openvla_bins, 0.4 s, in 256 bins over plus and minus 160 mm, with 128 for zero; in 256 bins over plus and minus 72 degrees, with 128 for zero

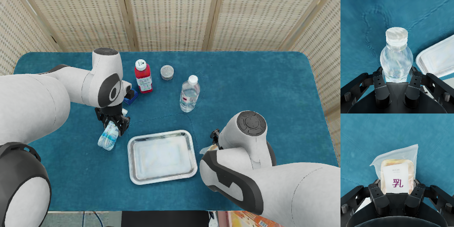R 193 144 822, 0 37 93, 55 77 -31, 68. L -218 62 846, -11 73 67, 91 35 -24, 55. Camera 872, -1 -37 -93

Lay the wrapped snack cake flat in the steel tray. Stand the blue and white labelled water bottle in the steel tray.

69 125 125 127 107 79 204 132 124 104 144 177 144 45
